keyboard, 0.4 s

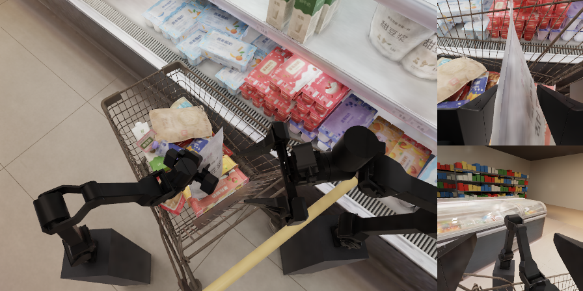R 52 536 198, -99 -2 -13, -13 -5 99, 85. L -54 955 403, 46 57 68, 82 2 -57, 36. Camera 1206, 0 90 44, 100 0 0

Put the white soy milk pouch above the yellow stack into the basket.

L> a3 f2 s6 k1 j1 x36
